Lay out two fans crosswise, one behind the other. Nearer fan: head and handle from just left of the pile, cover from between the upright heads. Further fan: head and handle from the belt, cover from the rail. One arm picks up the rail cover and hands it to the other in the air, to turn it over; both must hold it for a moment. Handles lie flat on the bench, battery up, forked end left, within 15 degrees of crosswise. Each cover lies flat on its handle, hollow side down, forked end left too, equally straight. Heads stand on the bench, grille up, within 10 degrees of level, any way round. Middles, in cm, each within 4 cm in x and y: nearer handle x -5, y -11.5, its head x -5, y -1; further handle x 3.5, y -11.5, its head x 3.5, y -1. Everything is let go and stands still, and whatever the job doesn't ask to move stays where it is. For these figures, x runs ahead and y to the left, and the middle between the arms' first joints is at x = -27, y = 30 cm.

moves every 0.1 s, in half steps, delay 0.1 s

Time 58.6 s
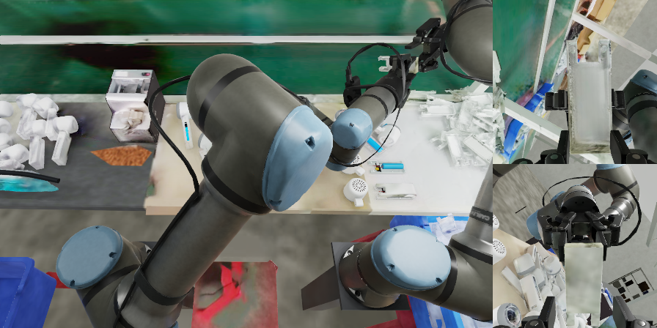C560 R610629407414508449468414539055 L608624396567508574468413538040

hold
R483500489
R466500479
R458498475502500500500
R464498479
R473498484
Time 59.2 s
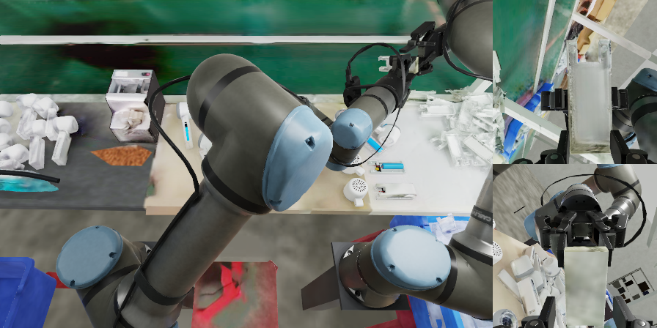C560 R606629404414508449468414539055 L608624396567508574468413538040

R475498486
R485498493502500500460
R492498497500500500460
R498496500500500500460
R498496498500500500460
